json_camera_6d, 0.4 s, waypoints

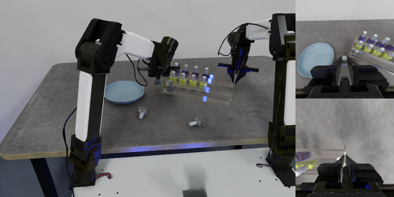R 393 -75 1055, 7 74 67, 92 20 -32, 4. L 44 -106 1006, -2 16 99, 100 -3 3, 15. Camera 581, -1 -85 -53
{"right": {"position": [0.393, -0.075, 1.055], "rotation": [0.373, -0.646, 0.666, 0.925, 0.201, -0.322], "gripper": 0.004}, "left": {"position": [0.044, -0.106, 1.006], "rotation": [-0.035, -0.986, 0.162, 0.999, -0.030, 0.029], "gripper": 0.015}}

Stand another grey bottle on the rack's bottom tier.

{"right": {"position": [0.393, -0.075, 1.055], "rotation": [0.371, -0.648, 0.665, 0.926, 0.201, -0.321], "gripper": 0.000}, "left": {"position": [0.136, -0.113, 1.031], "rotation": [0.186, -0.978, 0.090, 0.950, 0.156, -0.270], "gripper": 0.000}}
